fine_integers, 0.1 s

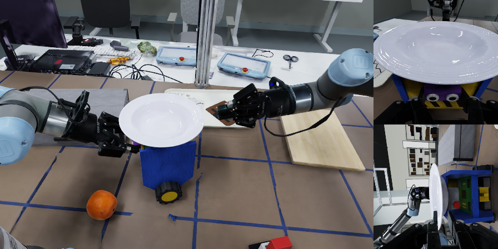R 485 -50 251, -17 97 -18, 4 -17 -98, 21. L 431 181 171, 27 -80 -54, -94 -33 0, 60. Camera -30 24 642, 76 3 -65, 7 -100 4
48458,-4986,25132,-17444,-1622,1223,2133,43120,18058,17146,19149,-13596,10488,5995

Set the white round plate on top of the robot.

48612,-6046,25628,-17422,-1640,1200,2164,43131,18065,17159,19149,-13603,10496,1981
